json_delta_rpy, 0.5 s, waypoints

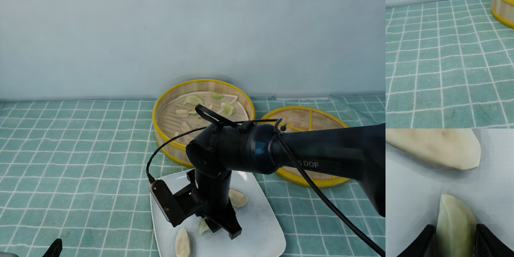R 254 -10 24, -1 0 -100, 86 51 -1, 29. L 169 279 136, 91 -7 -40, -12 -99 -9, 99. Camera 14 13 538, 69 2 -72, -1 -100 -3

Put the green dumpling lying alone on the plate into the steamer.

{"right": {"position": {"x": 3.4, "y": -0.8, "z": 36.9}, "grip": 0.24}}
